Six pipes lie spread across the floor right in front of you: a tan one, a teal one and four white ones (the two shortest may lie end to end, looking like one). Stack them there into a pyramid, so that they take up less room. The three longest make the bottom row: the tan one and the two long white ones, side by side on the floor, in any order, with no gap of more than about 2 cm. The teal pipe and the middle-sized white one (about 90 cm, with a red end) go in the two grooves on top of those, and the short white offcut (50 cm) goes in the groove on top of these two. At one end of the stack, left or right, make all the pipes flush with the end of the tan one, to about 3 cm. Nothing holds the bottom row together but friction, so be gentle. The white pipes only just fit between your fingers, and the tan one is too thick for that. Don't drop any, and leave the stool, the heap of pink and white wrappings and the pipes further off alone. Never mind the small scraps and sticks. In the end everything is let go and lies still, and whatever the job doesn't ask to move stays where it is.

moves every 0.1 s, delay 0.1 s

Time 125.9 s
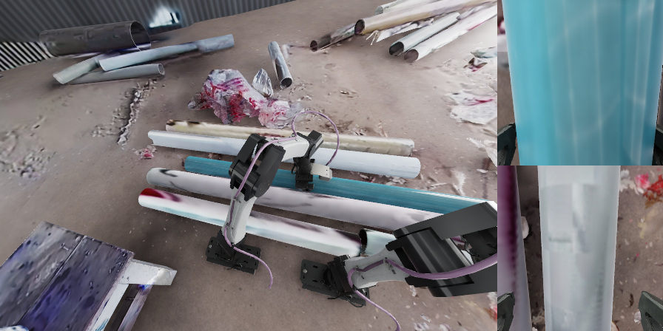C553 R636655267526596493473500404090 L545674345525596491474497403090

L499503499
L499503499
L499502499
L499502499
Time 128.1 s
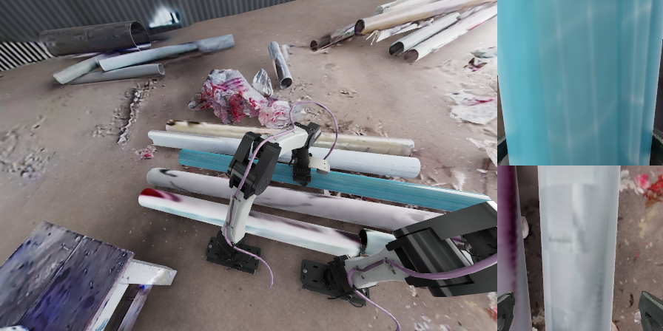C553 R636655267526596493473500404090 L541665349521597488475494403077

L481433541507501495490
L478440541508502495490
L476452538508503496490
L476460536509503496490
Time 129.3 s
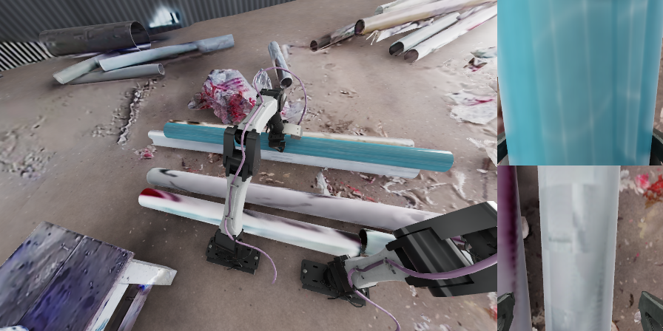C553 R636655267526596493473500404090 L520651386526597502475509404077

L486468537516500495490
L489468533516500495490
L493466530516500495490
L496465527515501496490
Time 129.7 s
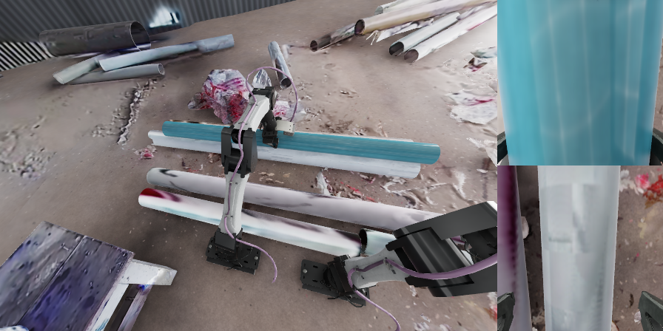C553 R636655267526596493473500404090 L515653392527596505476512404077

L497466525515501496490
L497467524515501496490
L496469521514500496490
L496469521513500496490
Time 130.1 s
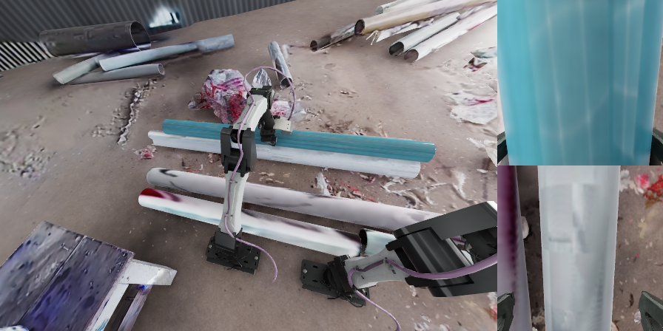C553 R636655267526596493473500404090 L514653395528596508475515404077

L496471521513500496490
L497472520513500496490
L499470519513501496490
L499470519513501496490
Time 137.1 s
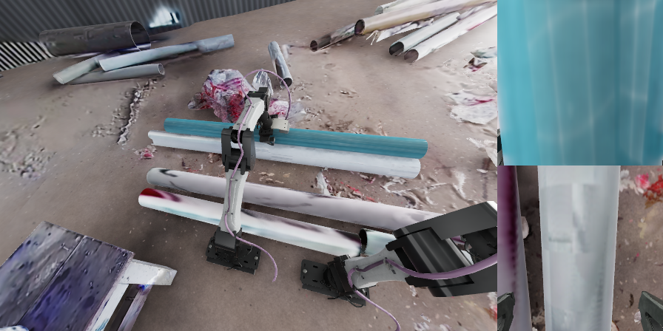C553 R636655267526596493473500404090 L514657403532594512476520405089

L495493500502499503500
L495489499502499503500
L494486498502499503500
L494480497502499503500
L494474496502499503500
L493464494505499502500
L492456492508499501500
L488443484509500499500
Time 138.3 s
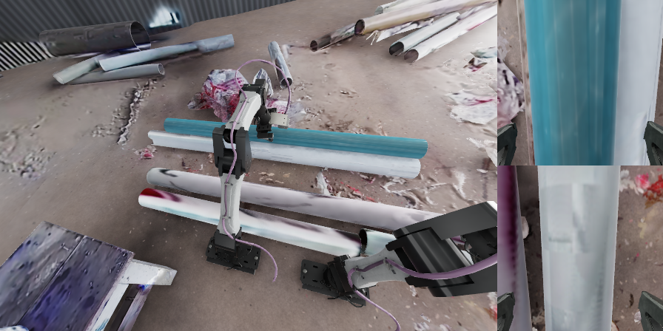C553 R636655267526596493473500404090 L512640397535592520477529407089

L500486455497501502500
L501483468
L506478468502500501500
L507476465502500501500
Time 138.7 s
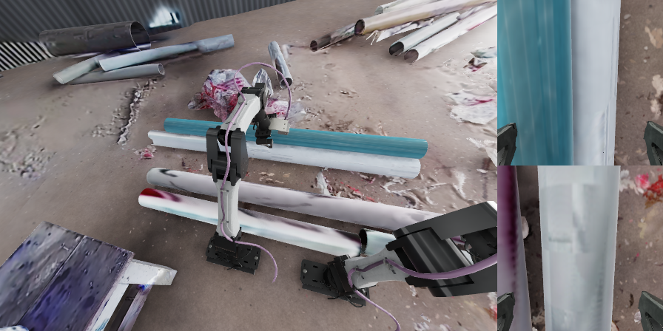C553 R636655267526596493473500404090 L511643385533594512475521405089

L506479456501499501500
L504478467
L503480468502499502500
L503482467501499502500
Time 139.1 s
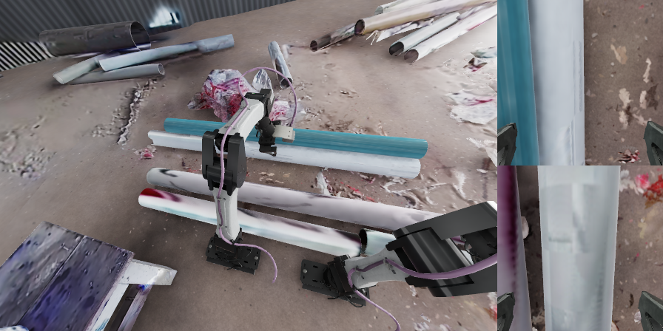C553 R636655267526596493473500404090 L514643374533594508475517405089

L504485458499499503500
L502484466
L502483467501498502500
L501487465500498502500
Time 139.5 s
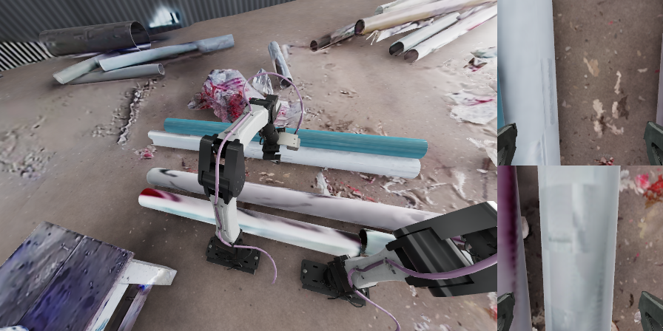C553 R636655267526596493473500404090 L517643362531595503474512404089

L501491457499498503500
L501489467
L501490469501499502500
L501493468501498502500
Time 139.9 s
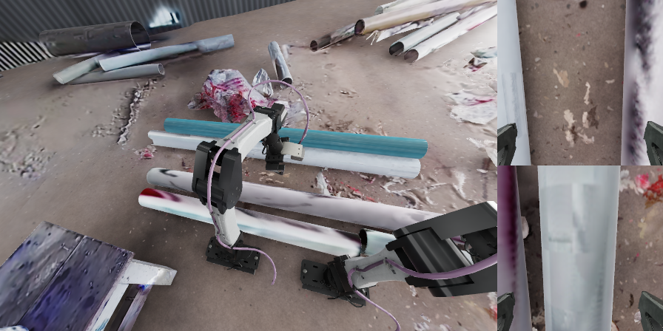C553 R636655267526596493473500404090 L518645351529596498474506404089

L502499460499499502500
L501495470
L502495473501498501500
L502497476501498500500
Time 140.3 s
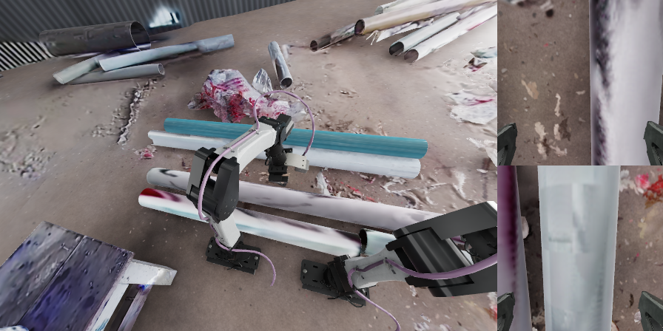C553 R636655267526596493473500404090 L520649340527596493473501404089

L502500472501499501500
L502498475501499501500
L501494484
L501493489503498499500
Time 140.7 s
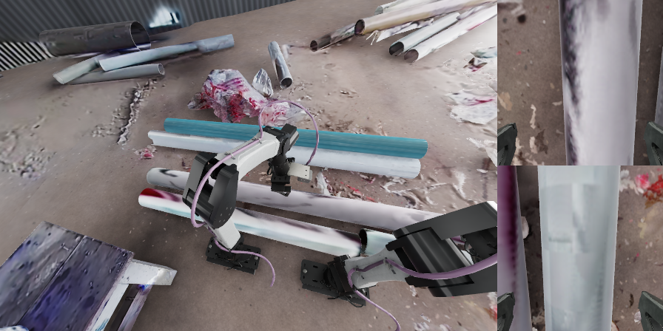C553 R636655267526596493473500404090 L521653331525596489474496404089

L500493491503499499500
L500493491
L500492491
L500491491503500499500
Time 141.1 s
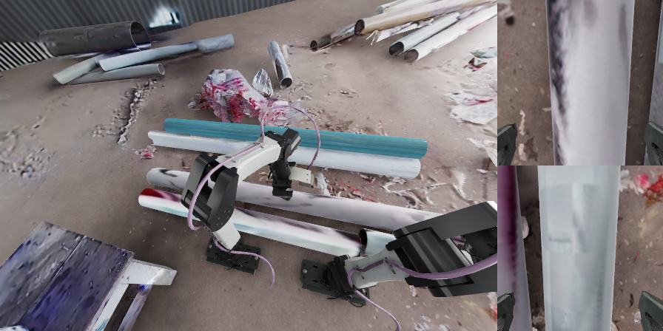C553 R636655267526596493473500404090 L521655328525596489475495403089

L500491492
L500491492
L499491493503500500500
L499489495
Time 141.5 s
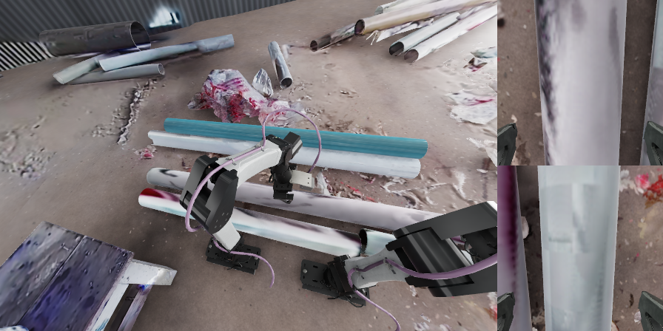C553 R636655267526596493473500404090 L522657326525596488475495403089

L499487498503500499500
L498487499503500499500
L498487499503500499500
L498487499503500499500
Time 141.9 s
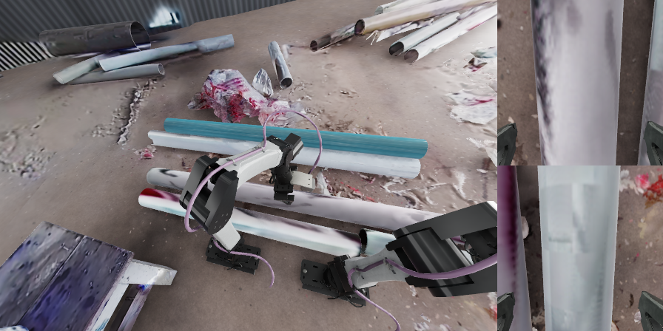C553 R636655267526596493473500404090 L522657326525596488475495403089

L498488499503500499500
L498492500
L498496500
hold
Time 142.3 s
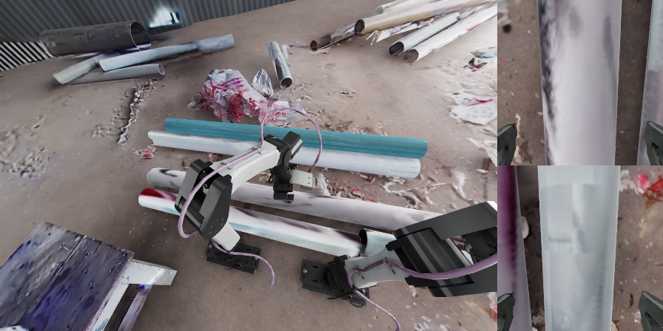C553 R636655267526596493473500404090 L522654326527596491475498403089

hold
hold
L501499502
hold
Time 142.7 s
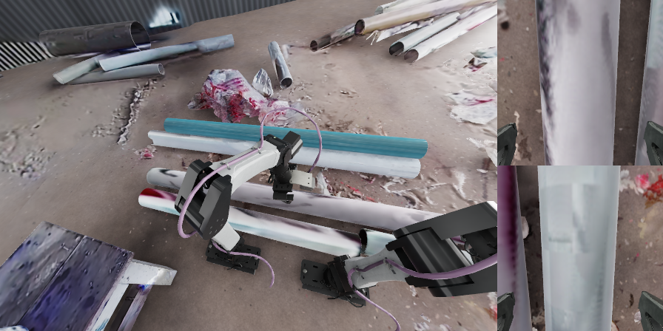C553 R636655267526596493473500404090 L522653326526596491475498403089

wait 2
L501512500
L501523500
L500536500
L499542499
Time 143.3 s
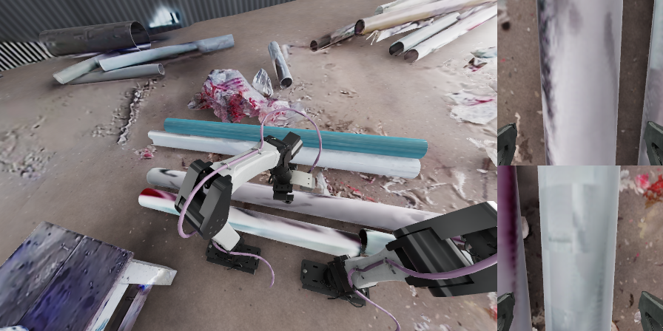C553 R636655267526596493473500404090 L522656325526596491475498403089

L501537501
L502531503
L503526504
L501525502
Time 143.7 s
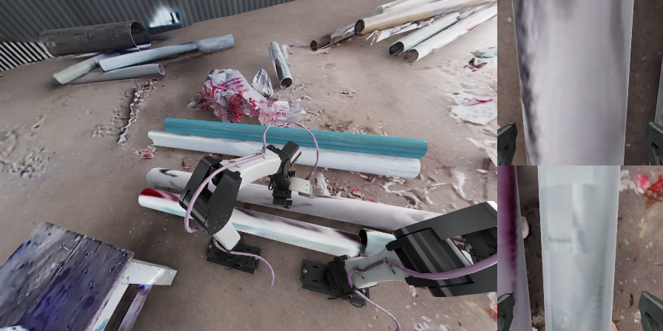C553 R636655267526596493473500404090 L521666325526596491475498403089

L500521500
L499519499
L499518499
L498519498
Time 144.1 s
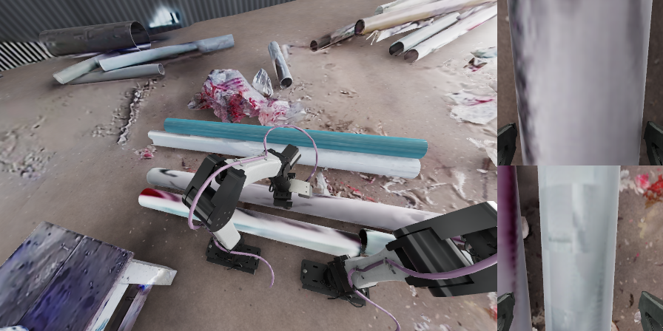C553 R636655267526596493473500404090 L522669326527596492475499403089

L498519498
L498519498
L498517498
L498514498
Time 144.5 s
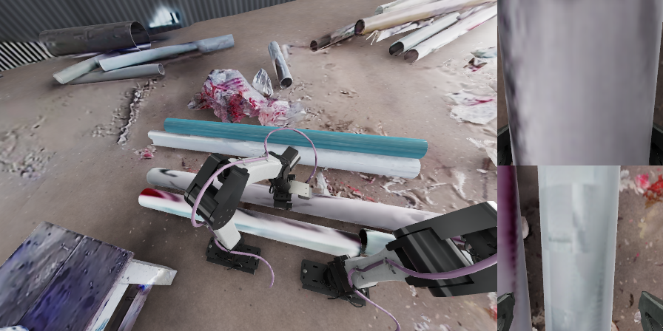C553 R636655267526596493473500404090 L522672326527596492475498403089

L497512498
L497510498
L497510498
L497510498
L497510498
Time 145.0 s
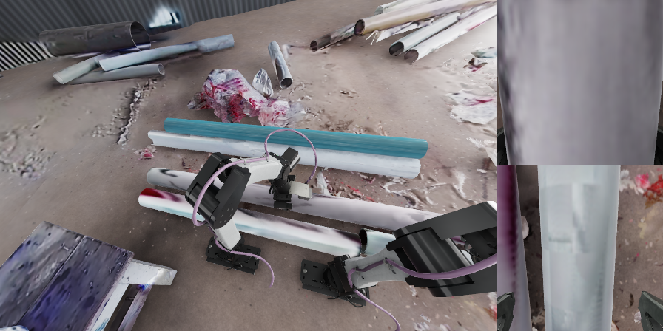C553 R636655267526596493473500404090 L522673326527596492475499403089

L498508498
L498505498
L499502499
hold
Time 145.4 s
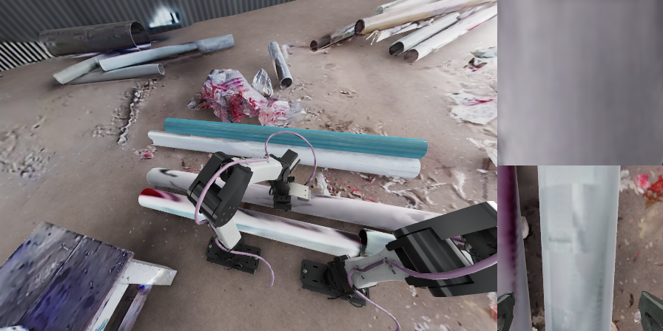C553 R636655267526596493473500404090 L522675325526596491475498403089

hold
hold
L499500499500500501473
L499500499500500501473
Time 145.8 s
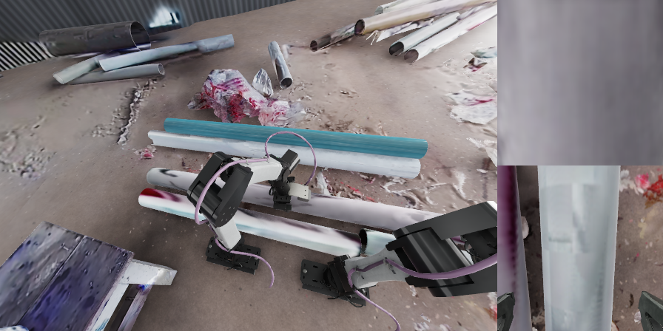C553 R636655267526596493473500404090 L522675326526596491475498403086

L499500499500500501477
L499500499500500501477
L499500500500500501477
L499490501
L500480501
L499465503
L499450505
L496438517502500497490
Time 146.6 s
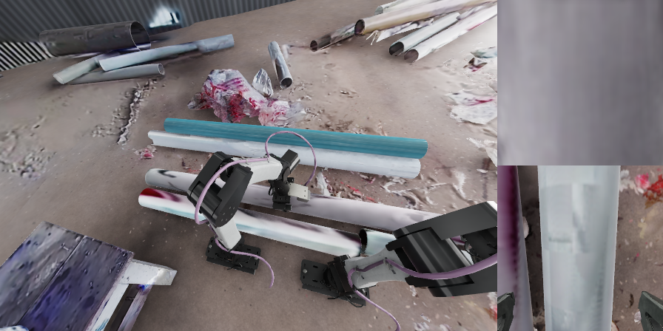C553 R636655267526596493473500404090 L519673324520597487475493403087

L495431530505500494490
L489439539506501492490
L485450543507501490490
L486460540506502490490
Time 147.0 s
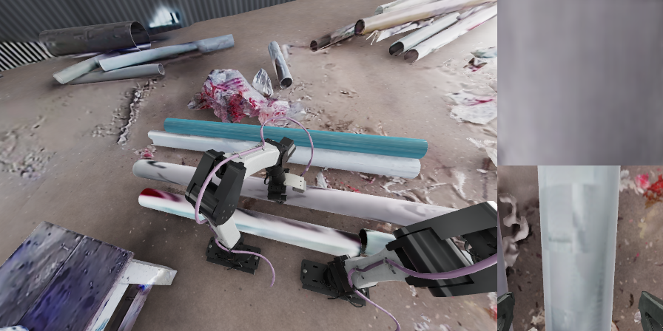C553 R636655267526596493473500404090 L514664331517598488477492403086

L485469537505503491490
L486473537504505491490
L487474538505506491490
L487472541506506491490
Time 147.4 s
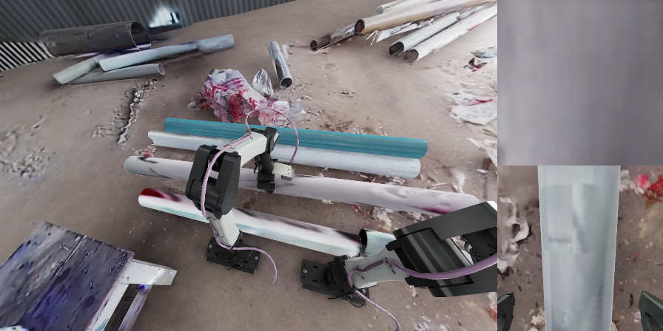C553 R636655267526596493473500404090 L503663343517598488480491402086

L487470543507506491490
L486470542507505491490
L484471541507505491490
L482472540507504492490
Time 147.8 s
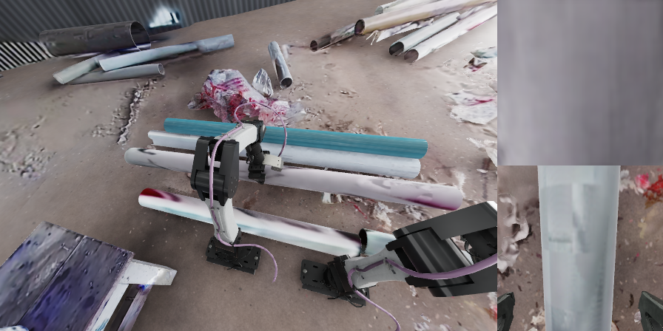C553 R636655267526596493473500404090 L496663355518598489478493403086

L482471538506504493490
L484475534506504493490
L488478529506504493490
L491479522506503493490
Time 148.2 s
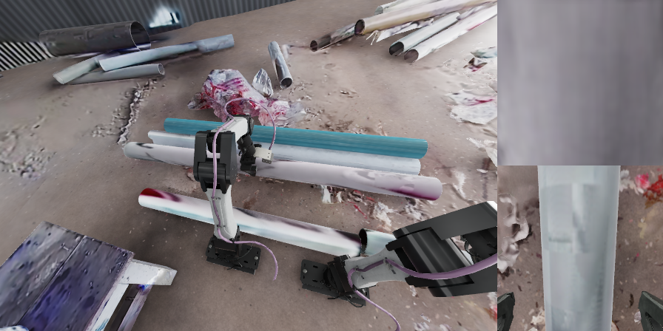C553 R636655267526596493473500404090 L489665365518598489478494403086

L495479518505503493490
L499475516506503493490
L502474516507502493490
L503473515507502493490
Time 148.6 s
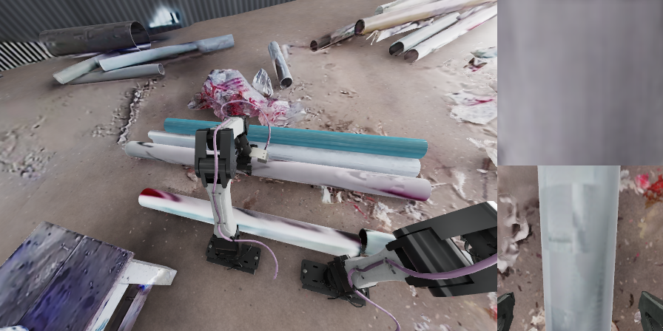C553 R636655267526596493473500404090 L484669368518598488476492403086

L503474515507501493490
L502476516507501493490
L501476516508500493490
L501476517508500493490
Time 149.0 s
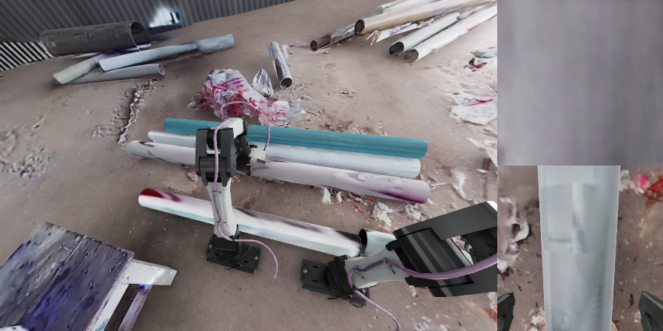C553 R636655267526596493473500404090 L484671368518597487475492404086

L502475516508500493490
L503474515508500493490
L504472513507500494490
L504471513507499494490
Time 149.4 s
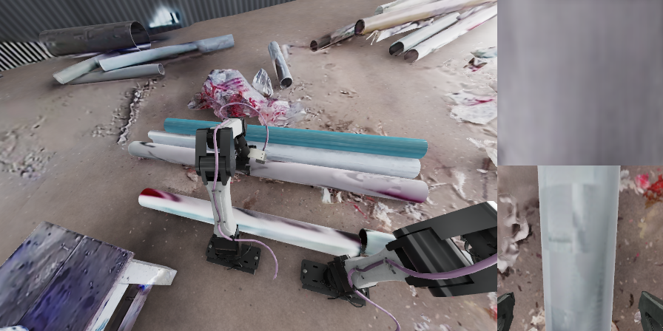C553 R636655267526596493473500404090 L483672369519597488474493404086

L504471512507499494490
L504471512507499494490
L505472511506499494490
L506475507505500494490
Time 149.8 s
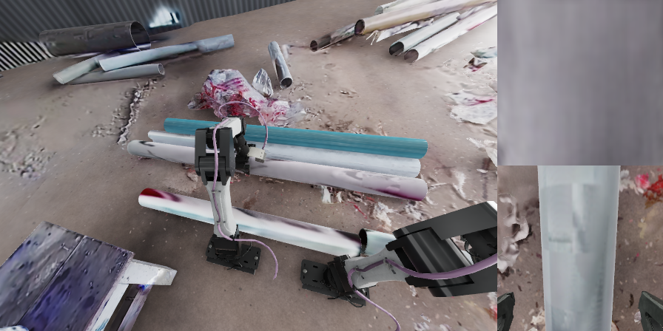C553 R636655267526596493473500404090 L482670372519598490475495403086

L507480502504500495490
L508485497502501495490
L507488496501501497490
L505492498
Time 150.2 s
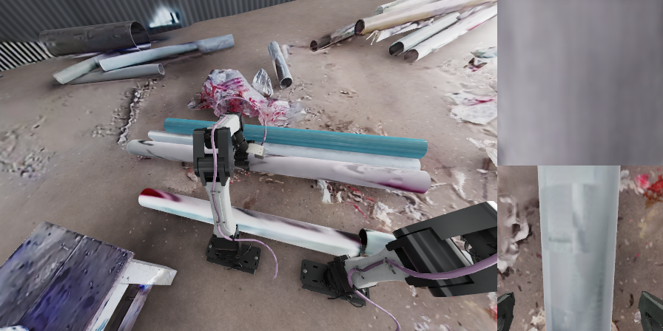C553 R636655267526596493473500404090 L483666373523597492476498403086

L502497500
L499501502
L498503503
L498502503
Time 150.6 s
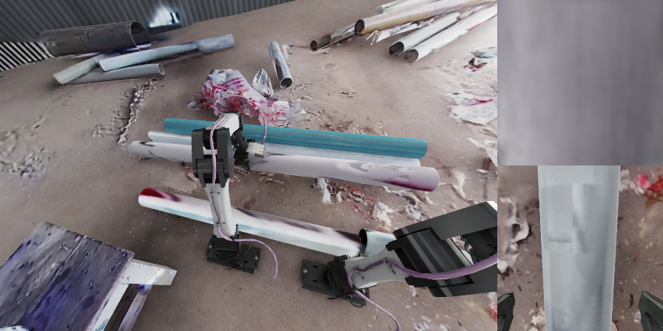C553 R636655267526596493473500404090 L484664372525597492475499403086

L498502503
L498502503
L498502503
L498502502
L498502502
L498502501
hold
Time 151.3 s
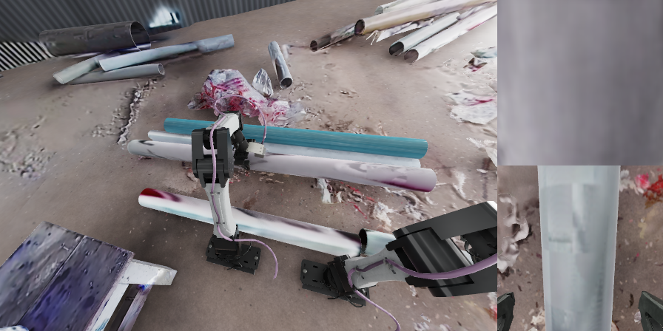C553 R636655267526596493473500404090 L484664373524597493475499403086

hold
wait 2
L501510501
L501517502500501500490
L501518502
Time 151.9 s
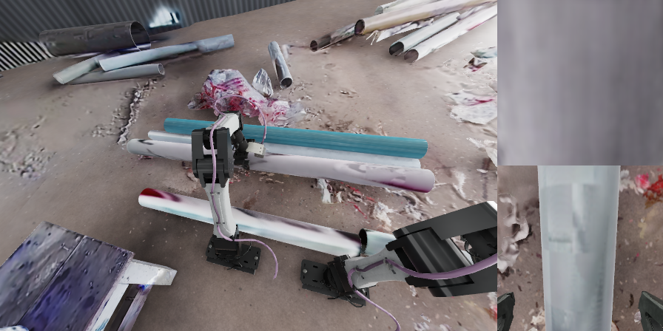C553 R636655267526596493473500404090 L483664373523597495475501403086

L501523500
L501526497
L501528497497501501490
L501526496497501501490
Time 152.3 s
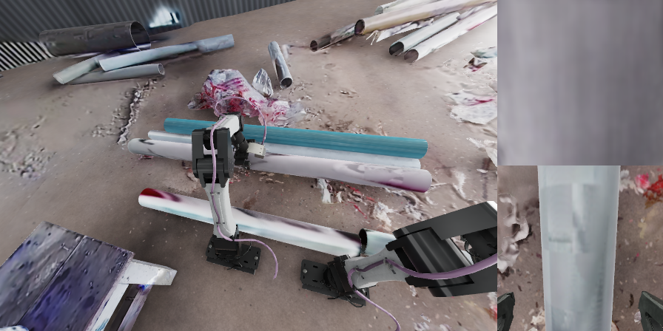C553 R636655267526596493473500404090 L483667374523597497475503403086

L501525497496501501490
L501526497496501501490
L501527497496501501490
L501528496496501501490
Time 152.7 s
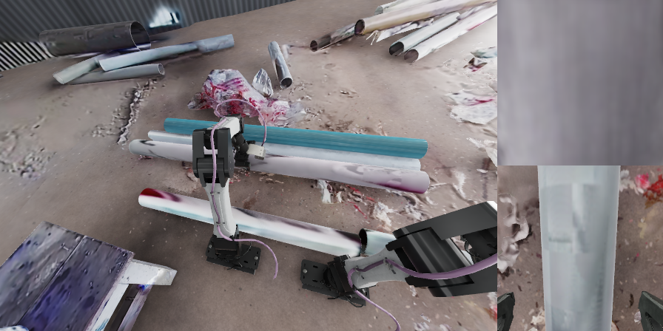C553 R636655267526596493473500404090 L483669375523597497475503403086

L501527494496501501490
L501525495496501500490
L501522495496501500490
L501519496496501501490
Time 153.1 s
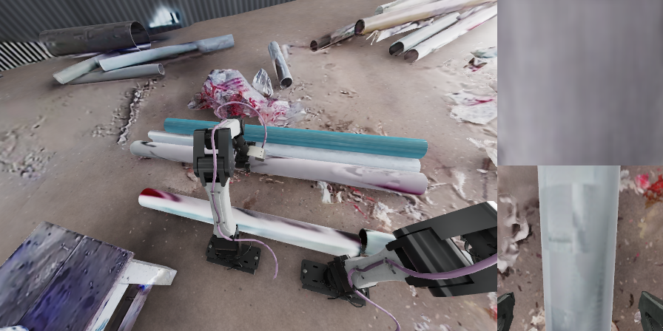C553 R636655267526596493473500404090 L483671374523597497475503403086

L501519496496501500490
L501519496496501500490
L501517496496501500490
L501513498
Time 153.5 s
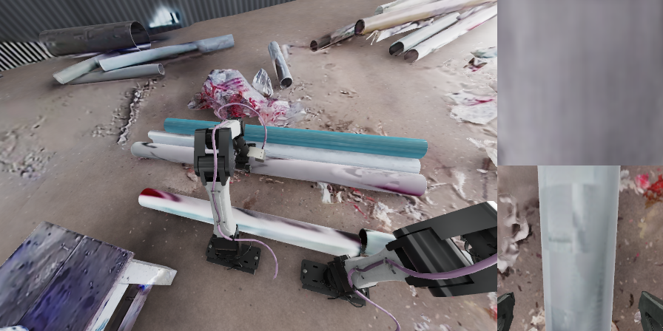C553 R636655267526596493473500404090 L483673374523597495475501403086

L503508499
L502508499
L502507498
L502507498
L502507498
L502507498
L502507498
L502507498
L502507498
L502506498
L502506498
L501503499499500500490
L500500500
L501500500500500500514
hold
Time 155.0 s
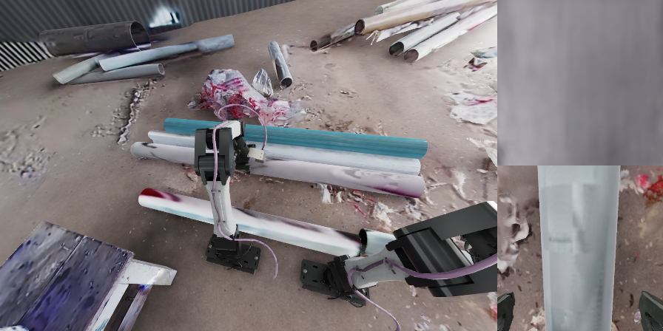C553 R636655267526596493473500404090 L483674373522597494475500403086

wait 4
L500497501
L501493501
L500487500
L500481500
L500471500
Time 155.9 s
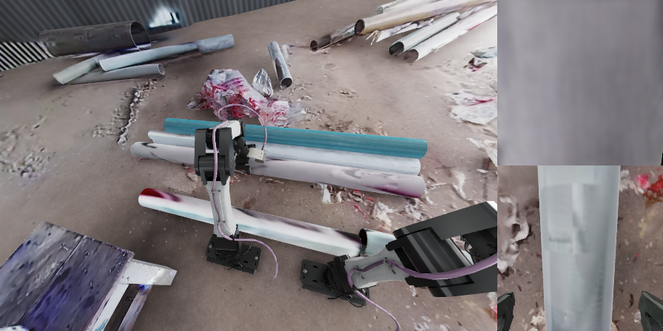C553 R636655267526596493473500404090 L484673373524597494475500403089

L498463500
L490449497500499501500
L482437494499498500500
L477444479499498501500
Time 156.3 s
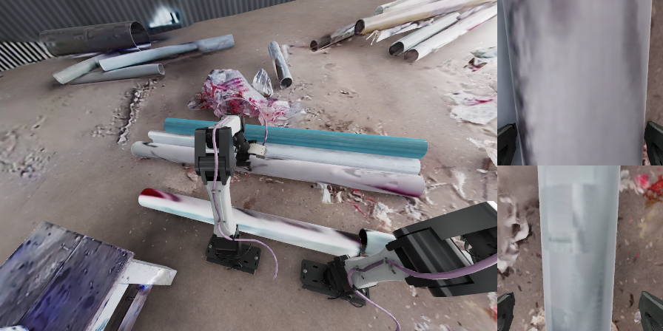C553 R636655267526596493473500404090 L486664376528596494473502404090

L473459458495498503500
L470474440491498506500
L471484435490498508500
L472489437490499509500
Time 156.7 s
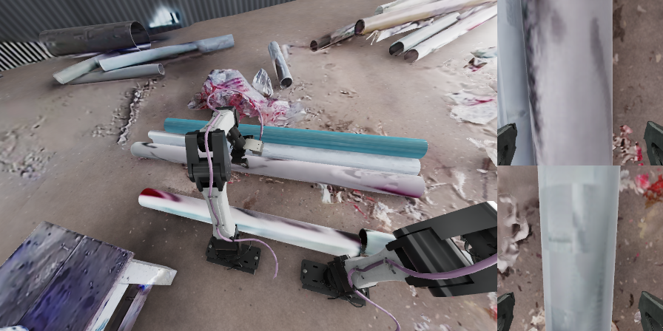C553 R636655267526596493473500404090 L483656366531595492473501404090

L472491438491499509500
L471491440492498510500
L470491439492498510500
L469492439492499511500
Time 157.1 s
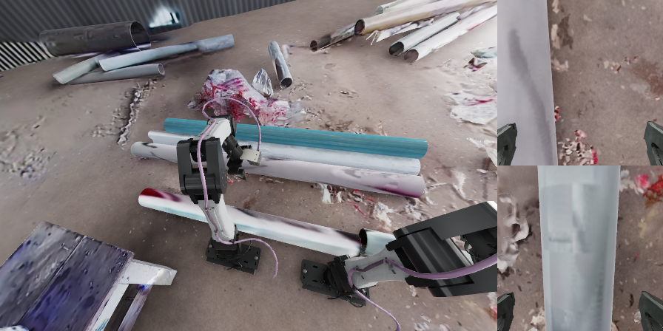C553 R636655267526596493473500404090 L481656354531594488472497404090

L469493438491499511500
L469494437491499512500
L470494436490500512500
L470494437490500512500
